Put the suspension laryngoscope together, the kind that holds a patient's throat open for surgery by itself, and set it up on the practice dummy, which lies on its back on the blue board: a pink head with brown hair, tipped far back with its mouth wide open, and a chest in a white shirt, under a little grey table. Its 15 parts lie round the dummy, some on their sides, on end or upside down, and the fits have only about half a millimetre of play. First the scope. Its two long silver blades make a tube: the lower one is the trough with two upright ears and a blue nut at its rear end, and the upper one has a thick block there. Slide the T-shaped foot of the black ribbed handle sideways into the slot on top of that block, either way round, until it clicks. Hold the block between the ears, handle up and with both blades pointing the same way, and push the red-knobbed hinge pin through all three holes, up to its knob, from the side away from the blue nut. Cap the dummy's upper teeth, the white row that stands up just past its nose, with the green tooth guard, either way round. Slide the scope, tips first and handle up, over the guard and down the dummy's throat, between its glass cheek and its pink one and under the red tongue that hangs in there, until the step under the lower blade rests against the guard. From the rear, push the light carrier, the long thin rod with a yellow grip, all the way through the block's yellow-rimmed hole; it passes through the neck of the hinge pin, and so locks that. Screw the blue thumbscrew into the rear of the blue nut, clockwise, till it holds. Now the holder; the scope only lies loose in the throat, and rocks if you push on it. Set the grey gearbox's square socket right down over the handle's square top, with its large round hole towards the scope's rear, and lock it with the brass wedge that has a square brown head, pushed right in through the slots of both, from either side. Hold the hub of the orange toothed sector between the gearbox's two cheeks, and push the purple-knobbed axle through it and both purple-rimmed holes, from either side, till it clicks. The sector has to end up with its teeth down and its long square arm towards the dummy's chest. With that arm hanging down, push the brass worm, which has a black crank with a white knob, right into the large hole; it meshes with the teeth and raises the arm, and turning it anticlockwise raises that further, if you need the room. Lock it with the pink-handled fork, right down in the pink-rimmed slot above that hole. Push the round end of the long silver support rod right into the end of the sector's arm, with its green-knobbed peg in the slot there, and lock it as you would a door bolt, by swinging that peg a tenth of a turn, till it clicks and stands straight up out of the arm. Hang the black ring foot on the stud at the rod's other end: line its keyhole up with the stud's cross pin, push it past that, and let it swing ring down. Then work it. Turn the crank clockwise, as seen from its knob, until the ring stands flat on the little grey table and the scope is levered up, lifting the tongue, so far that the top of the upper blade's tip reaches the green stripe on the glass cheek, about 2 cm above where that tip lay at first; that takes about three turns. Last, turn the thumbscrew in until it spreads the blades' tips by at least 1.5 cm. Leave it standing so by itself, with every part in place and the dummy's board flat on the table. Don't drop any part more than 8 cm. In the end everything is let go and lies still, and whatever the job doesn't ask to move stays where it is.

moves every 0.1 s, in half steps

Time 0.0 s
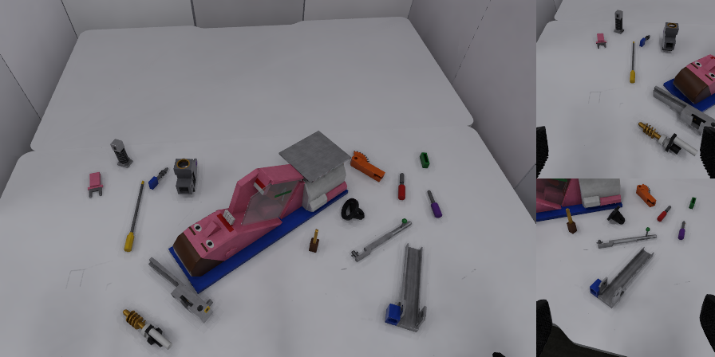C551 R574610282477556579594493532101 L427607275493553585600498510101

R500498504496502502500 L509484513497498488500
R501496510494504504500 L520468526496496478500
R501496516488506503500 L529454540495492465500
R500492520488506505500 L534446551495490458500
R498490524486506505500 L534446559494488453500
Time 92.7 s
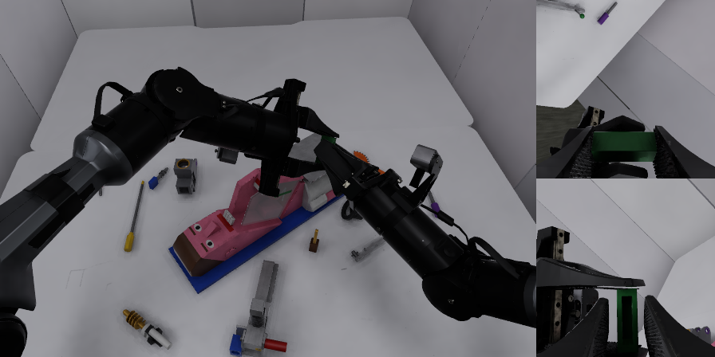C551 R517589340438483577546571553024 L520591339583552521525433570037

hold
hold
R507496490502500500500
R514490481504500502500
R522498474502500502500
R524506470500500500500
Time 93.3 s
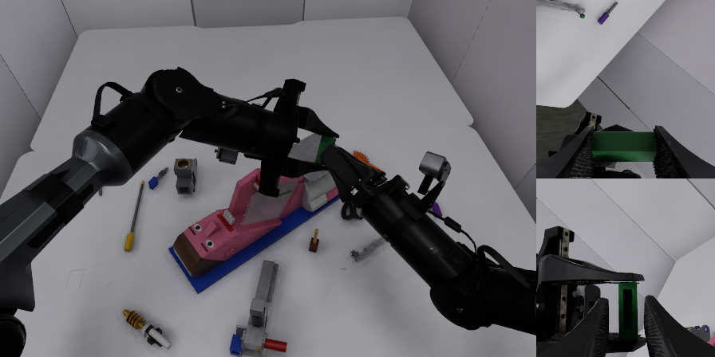C551 R520590337438483577546571553024 L520591339583552521525433570037

R532514476496504496500 L492512505508506507490
R537516483494506494500 L483526511515512513490
R538512497493512491500 L471550516523516520490
R539514509491514491500 L460572521524520528490
R529512512493512491500 L469566518518516523490
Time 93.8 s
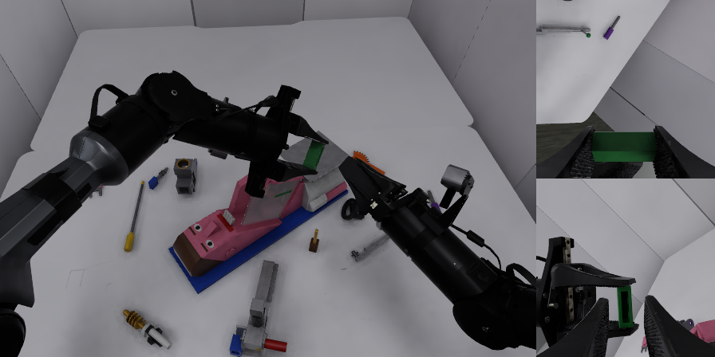C551 R526591334441486580551570550024 L515596341580557521536428559037

R531512514491514491500 L464568519518516525490
R535512517491514491500 L460572519520518528490
R541514519489516489500 L454576521524524530490
R541514519487516489500 L450578520526526532490
R539514517485516489500 L448574518528526532490
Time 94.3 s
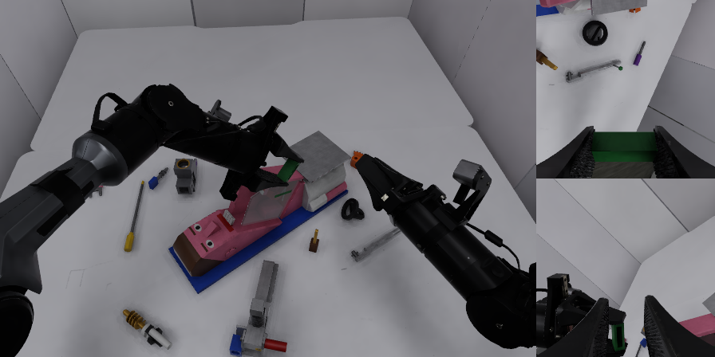C551 R533593336448495585559570541024 L507608345572566521555427541037

R541512517485516489500 L448570518528528532490
R541510515485516491500 L452564518526528530490
R539508513487514491500 L452560518526528528490
R537508511485514493500 L455556517526528528490
R535508509485512493500 L454554519528528528490
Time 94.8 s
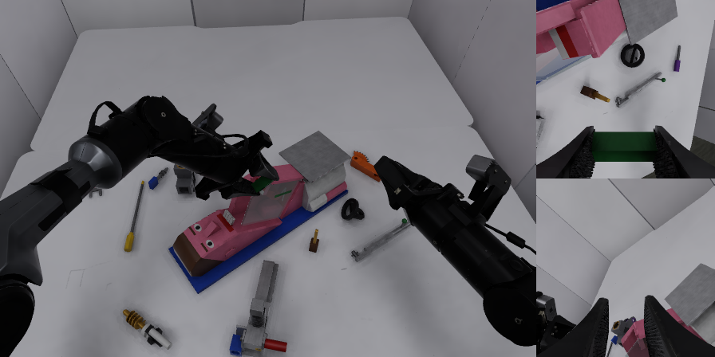C551 R540597338457507590567569527024 L497618347563575521574434515037

R536510505483510493500 L456550519528528528490
R534510503482510495500 L460548519528530528490
R532512498482508495500 L463544517526530528490
R530512496480508494500 L463542517526532526490
R527512492480506494500 L465540517526532526490
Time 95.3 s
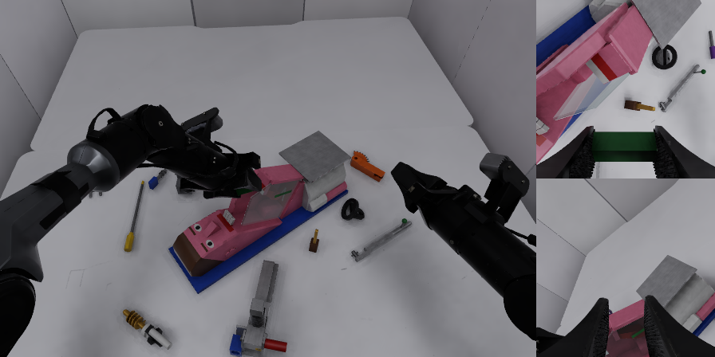C551 R547600337463520591572568515024 L490625349554581524584448486037

R525514490480504496500 L469538518524532526490
R521514484480500498500 L471536518524532526490
R517514481480498498500 L473534516524532524490
R514512477478496498500 L477532516524534524490
R510512473480496498500 L481532517524534524490
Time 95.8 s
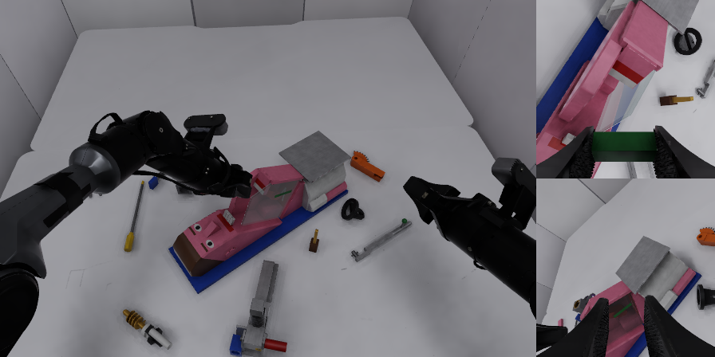C551 R552605333464533587573568504024 L486630352548584526584465458037

R504510468480494500500 L485532517524534524490
R501510466482492501500 L487530517524534522490
R497508464482490503500 L493530515522536522490
R495504461482488505500 L497530514522536522490
R491500459484486505500 L503532512523536520490
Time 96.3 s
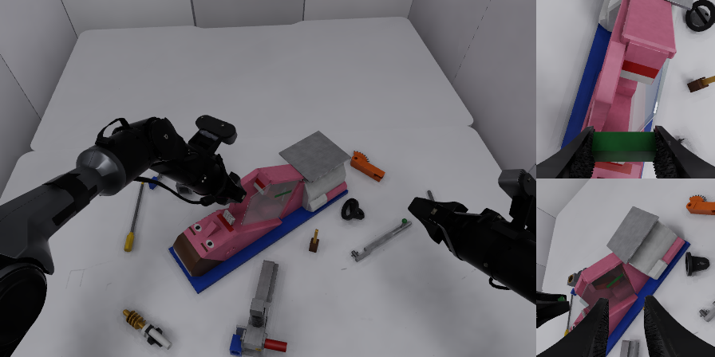C551 R552607327460543581573568500024 L484634354543586529576483437037

R485496459485484507500 L511532511523538520490
R485494465489486507500 L510538505517530513490
R486492475494488506500 L504540498511520509490
R489490481498490504500 L498540496506510506490
R491490485498492504500 L498534496502506502490
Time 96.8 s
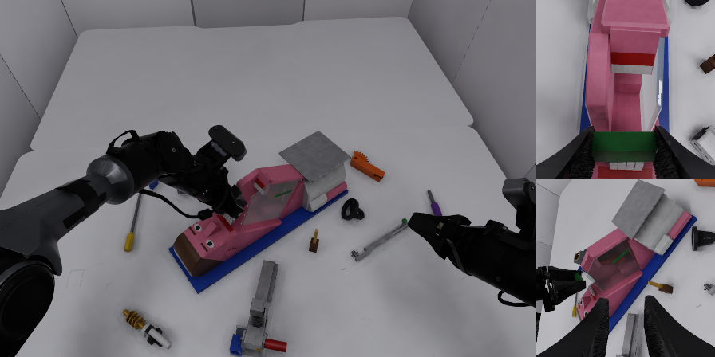C551 R550608320452547574571570501024 L484640354541586531563498422037

R493490487498494504500 L500530498502504502490
R493492489498494504500 L500526498
R493490489498494504500 L498526498502502500490
R491490487498494502500 L498526498500504500490
R493490489 L500522500
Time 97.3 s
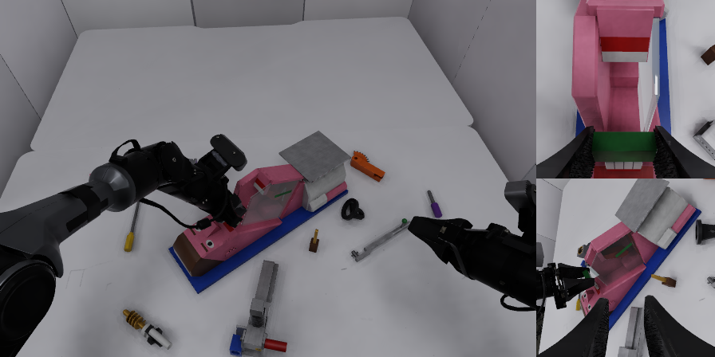C551 R550607319450547573570571502024 L484643353542586531560499420037

R494490494 L500516502
R494490496 L498514502
R494490496 L498512502
R494490496 L498512502
R494492498 L500510502
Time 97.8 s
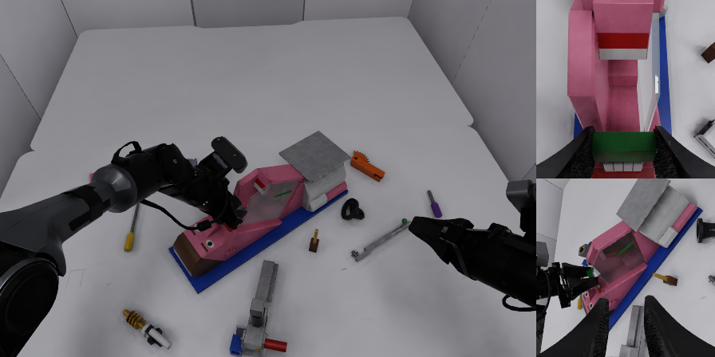C551 R549607318449547572570572502024 L484645353542586530560499420037

R496496498 L500506500
hold
hold
hold
hold
L496504500
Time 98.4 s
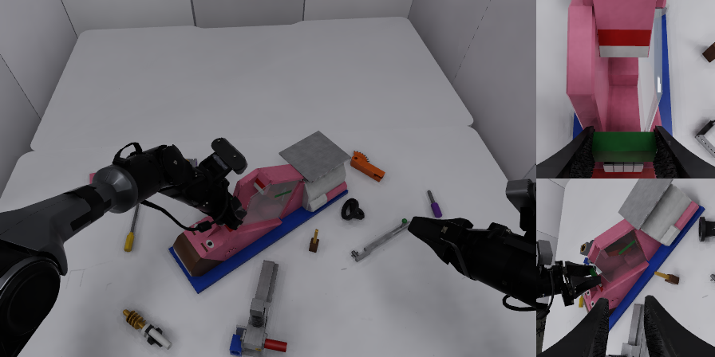C551 R549606318449547572570572502024 L484645353542586530560499420037

L494510498
L494512496
L496508498
hold
hold
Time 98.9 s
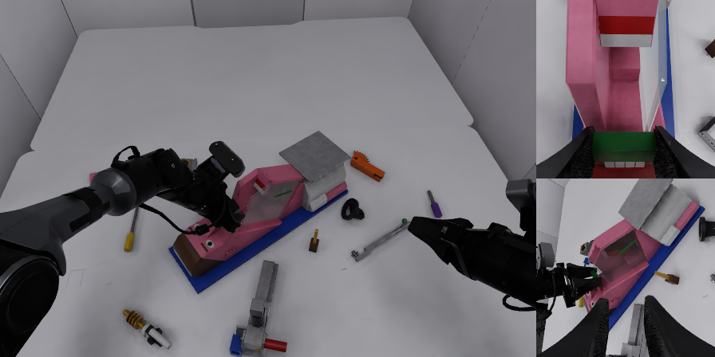C551 R549606318449547572570572502024 L483647352542586530560499420037

hold
L498504498500500502490
L496510496
L496508496
L496506498
L496506496
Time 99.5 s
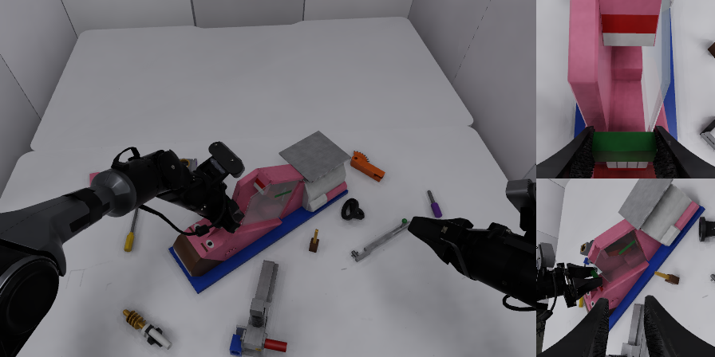C551 R549606318449547572570572502024 L483647353542586531560499420037

L496506494
L498506494
L498506494
L498506494
L498506494
L498506496
L498504496
L498504496
L498504496
L498504496
L500504496
L500504496
L500504498
L498502498
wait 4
L502498500
L502494500
L502494500
L502494500
L502494498
L502494498
L502494498
L502494496
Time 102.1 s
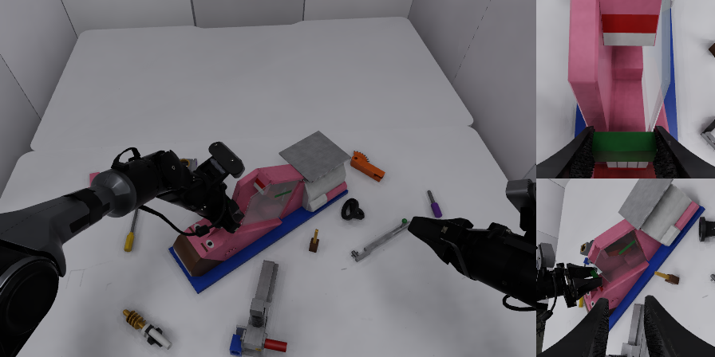C551 R549606318449547572570572502024 L483647353541586531561500420037

L502494496
L502496496
L502496498
L502496500
L502498504
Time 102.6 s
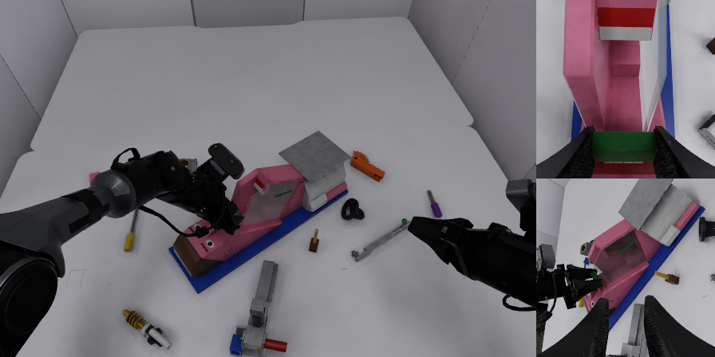C551 R549606318449547572570572502024 L483647352541586530561499421037

L499500508
L499502508
L500500506
L499498508
L499496508
L501496508
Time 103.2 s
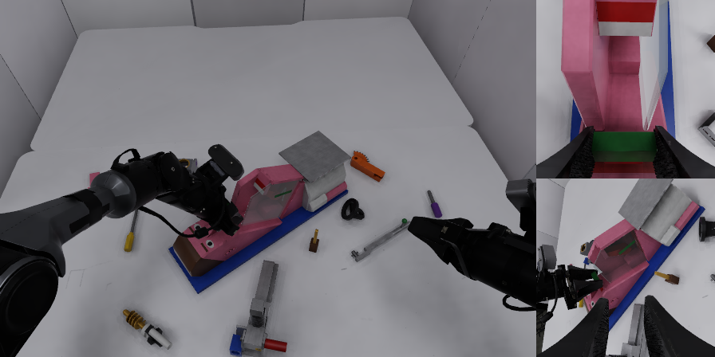C551 R549606318449547572570572502024 L482648352541586530560499420037

L501496508
L499496508
L501496508
L502494506
L502496504
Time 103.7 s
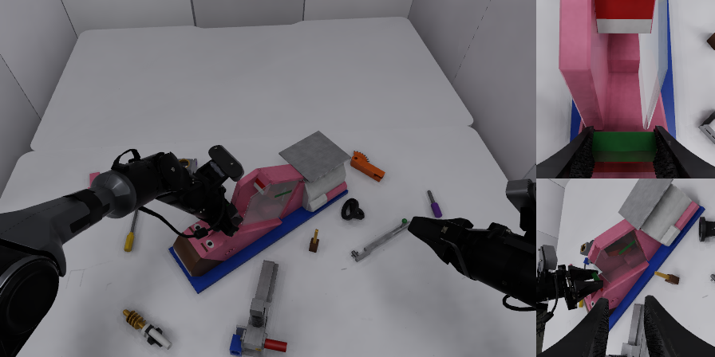C551 R549606318449547572570572502024 L482648352541587529560499420037

L502494506
L502496504
L502496504
L502496504
L500496504
L500496504
L500496504
L500498504
L502498504
L502498504
L500498502
hold
L495524488494502504490
L490550471488504505490
L490548471488504505490
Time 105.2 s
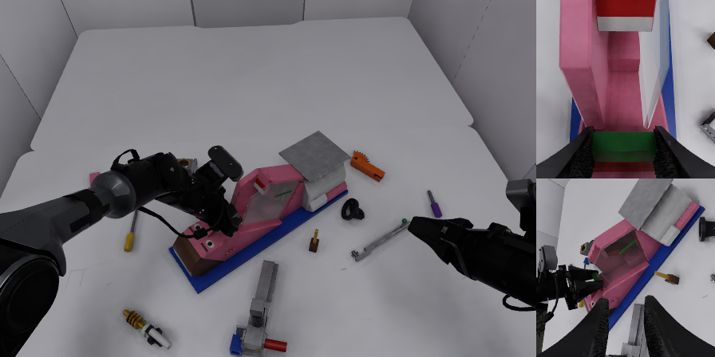C551 R549606318449547572570572502024 L482649351541587529560499420037

L485568459481504509490
L482588446473506510490
L484584447473506510490
L484580449473506508490
L486578449471504506490
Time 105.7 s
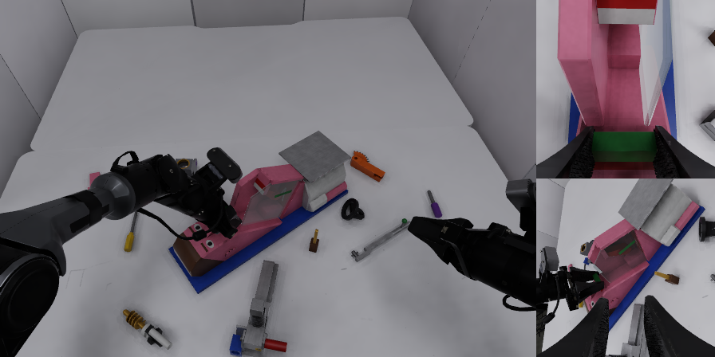C551 R549606318449547572570572502024 L482650351541587529560498420037

L486578449473506510490
L488578449475508516490
L488578449479510516490
L486576451483512513490
L486578451481510507490
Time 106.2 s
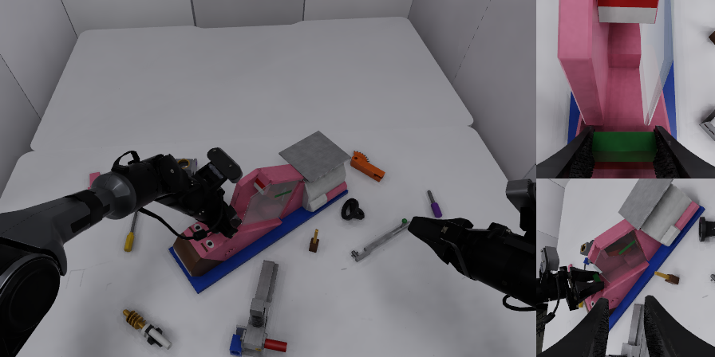C551 R549606318449547572570572502024 L481650351541587529560498420037

L486576449482508503490
L486574451479508506490
L488576451475506512490
L492548469483502509490
L497522486494500506490
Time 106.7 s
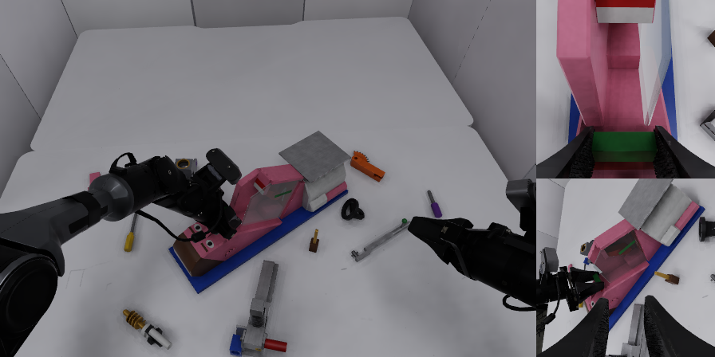C551 R549606318449547572570572502024 L481650351542586529560498420037

L498508496500500502490
L502494504504498500490
L502496502
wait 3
L495526486494502506490
L490550469485504509490
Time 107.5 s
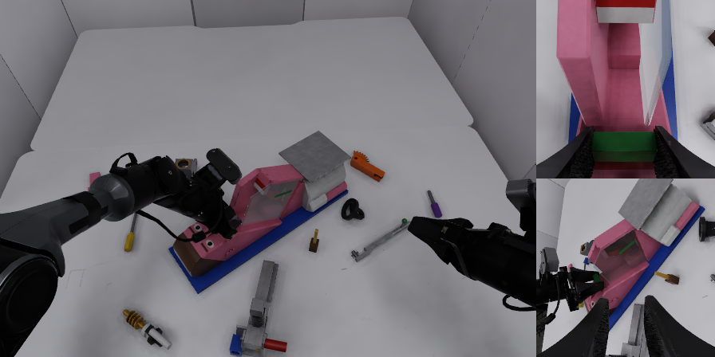C551 R549606318449547572570572502024 L481650351541586530560499420037

L487562461481506511490
L482582446473506512490
L477606432465508513490
L476616424461508515490
L476612426461506513490
L477606432459504511490
L477604432461506515490
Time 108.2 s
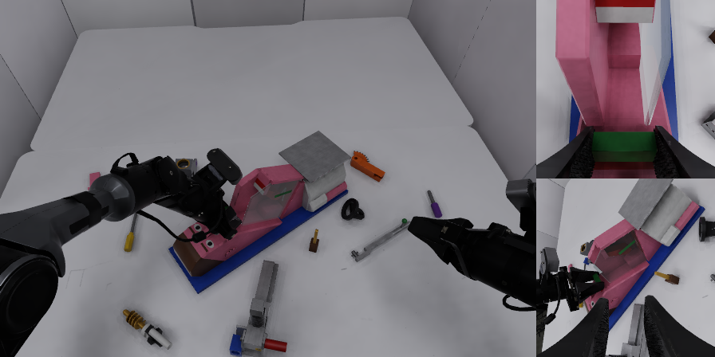C551 R549606318449547572570572502024 L481650351541586529560499420037

L479604430462510519490
L479604428467510517490
L477602428471512514490
L477602430471510508490
L477606430469508506490
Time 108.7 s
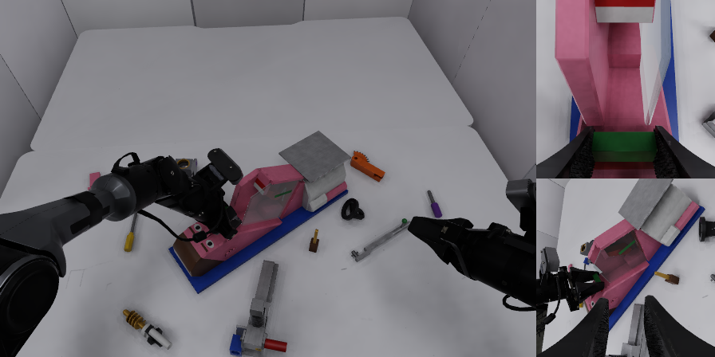C551 R549606318449547572570572502024 L481650351541586530560500420037

L477606430465508509490
L477608428463508515490
L485568455475504510490
L493528481492500505490
L498512494498500502490
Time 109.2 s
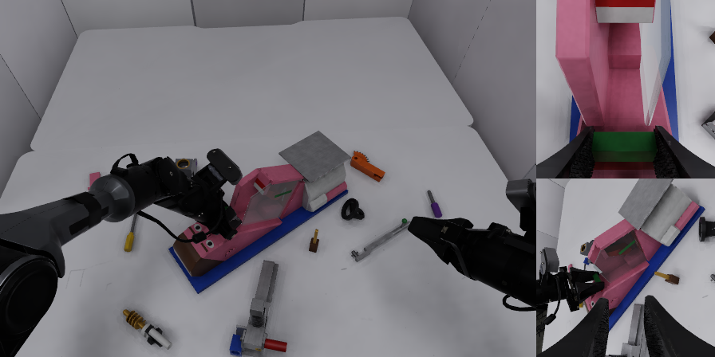C551 R549606318449547572570572502024 L481650351541586530560500420037

L502494504504498500490
L502496502
hold
hold
hold
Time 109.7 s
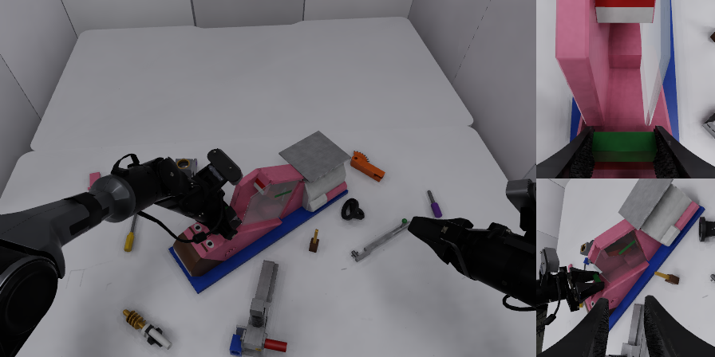C551 R549606318449547572570572502024 L481650351540586531560500420037

L500502500500500500514
L500502500500500500514
L500500500500500500511
L500502496
L501504492
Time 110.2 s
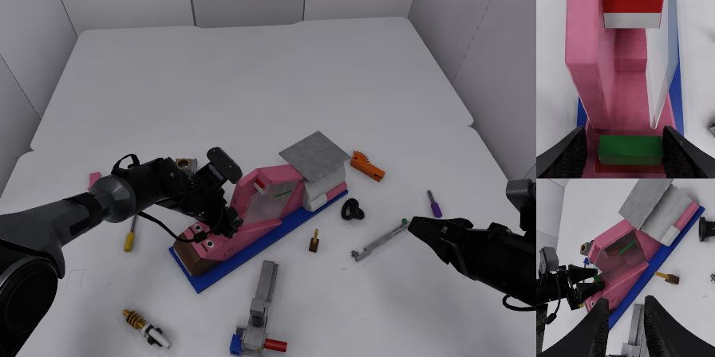C551 R549606318449547572570572502024 L481649352540586533561502421049

L501504492
L488470477
L477438460494500498500
L503418436499494488500
L532416422504488478500
L548436421504484474500
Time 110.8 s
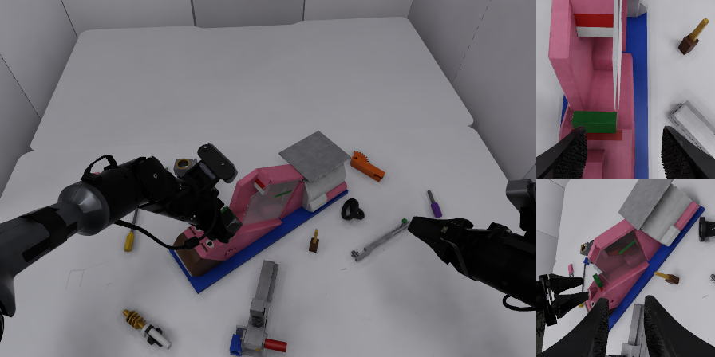C551 R549606318449547572570572502024 L482638343543584533562499421049

L554448430504482472500
L551456438506482472500
L531470460506486480500
L527476458504484478536
L528478446502480476536
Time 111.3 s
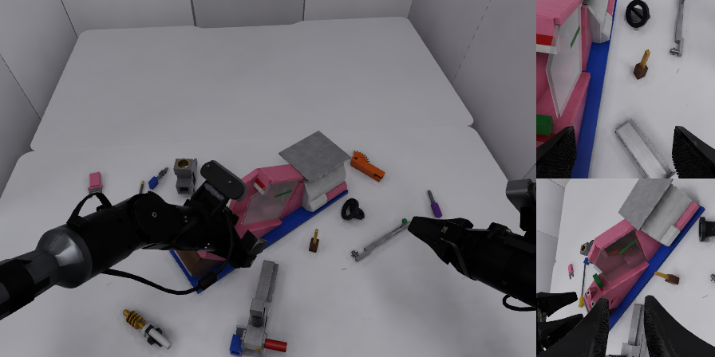C551 R549606318449547572570572502024 L492630329553574540568490428072

L531478438500478474521
L525488432498474474500
L518498429496470474500
L511504441496472480500
L498520446493468483500
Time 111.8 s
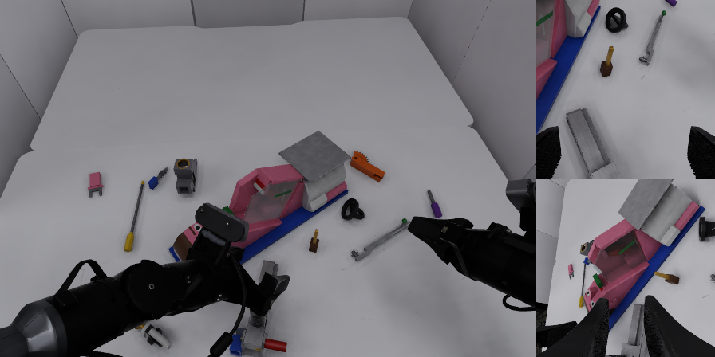C551 R549606318449547572570572502024 L497629315558567546575478438084

L488532445493466487500
L484538449491466491500
L476546452492466497500
L469552455492468503500
L463560457493468508500
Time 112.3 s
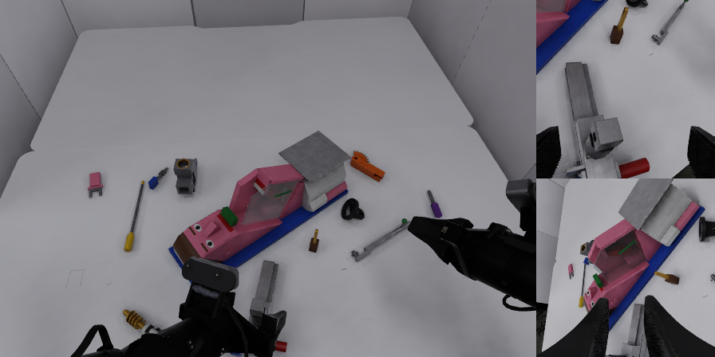C551 R549606318449547572570572502024 L494639301549568554586471458084

L472542474496476506500
L470546476499476510500
L464556471501476516500
L458564467500474520500
L454566466508470525500
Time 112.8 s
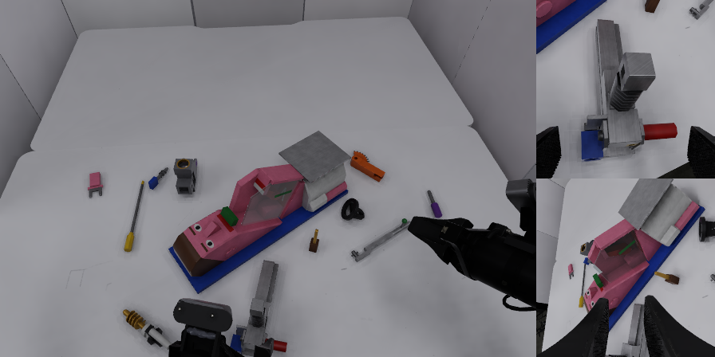C551 R549606318449547572570572502024 L489649294534572560594479472084

L456562469516472527500
L465544479516478521500
L477534482525484516500
L489530483531488514500
L493522487529490512500
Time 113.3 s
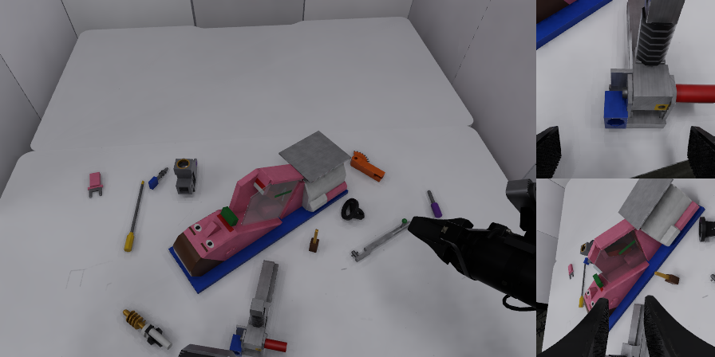C551 R549606318449547572570572502024 L485658288518568571598495480084

L500516500524494506500
L507514509518496501500
L511514513514498499500
L515510511512500499500
L515508511512502499500
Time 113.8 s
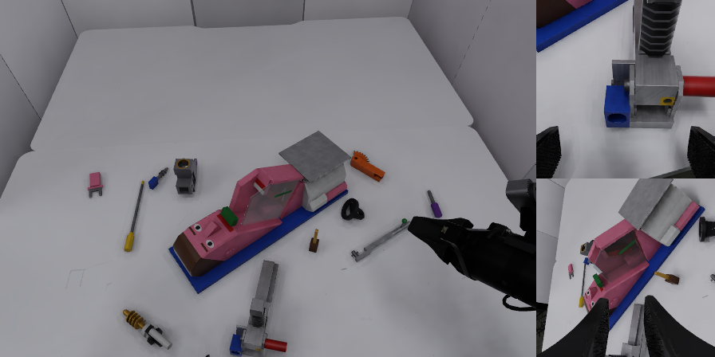C551 R549606318449547572570572502024 L486663289513560579599501483084

L515508511512502499500
L515508511512504499500
L513506509510504499500
L510502507506502498500
L508500505
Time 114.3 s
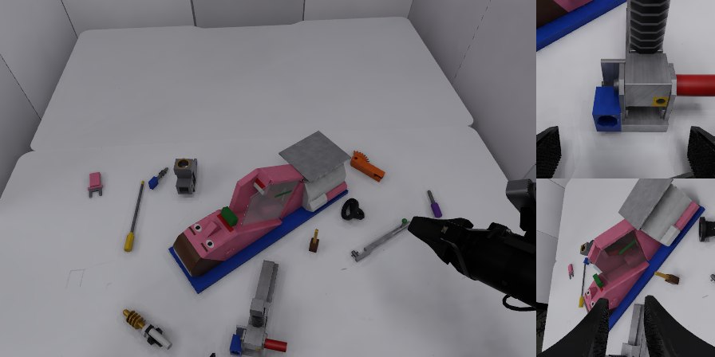C551 R549606318449547572570572502024 L487665290514556581598501482084

L506498504
L504498504
L502498504
L502496504
L502496504
L502498504
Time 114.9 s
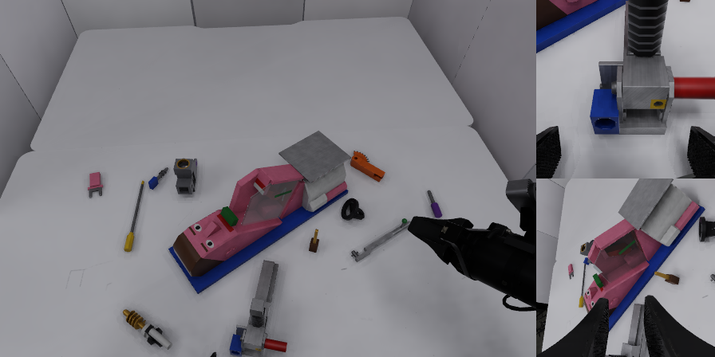C551 R549606318449547572570572502024 L488664290515555582598501482084

hold
hold
hold
hold
L505508514
L510514523500500498500
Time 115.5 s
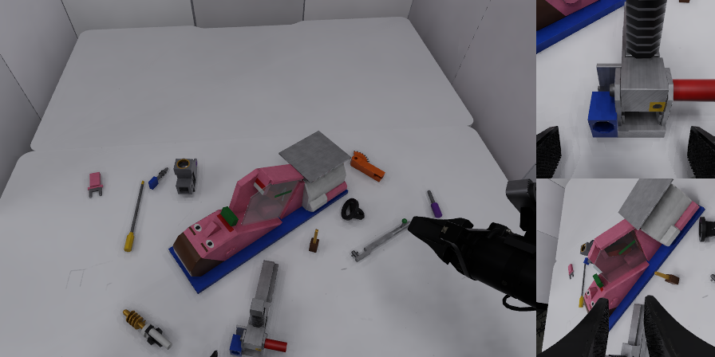C551 R549606318449547572570572502024 L488665290515555582598501481084

L512516527
L509510519
L507508515
L505508514
L505510514
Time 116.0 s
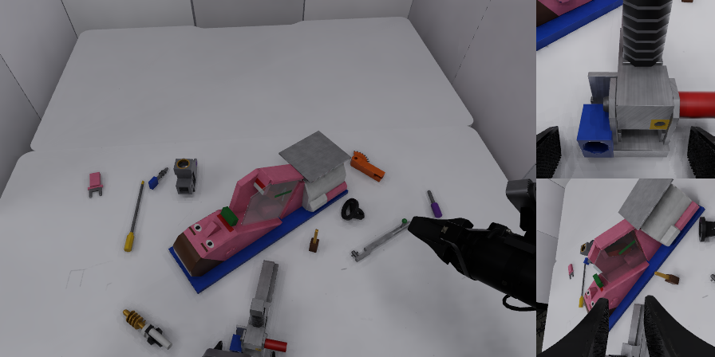C551 R549606318449547572570572502024 L490668295515555582598501482084

L505510514
L505510514
L503508514
L503506510
L502504506
